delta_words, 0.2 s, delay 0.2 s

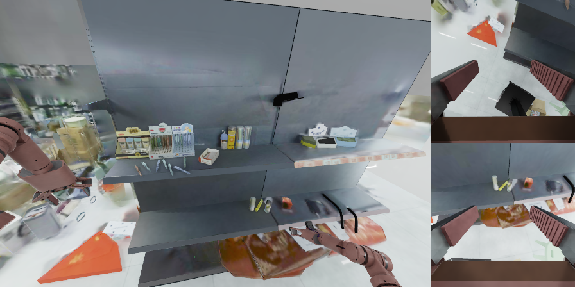R 444 754 514, -2 69 72, 100 3 1, 81. L -514 410 394, -19 93 31, 86 1 51, 81. Base. Head 0 24. Camera 538, 0 43 90, 100 0 0

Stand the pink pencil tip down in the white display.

R right 0 tipaway 0 L right 0 B519500481
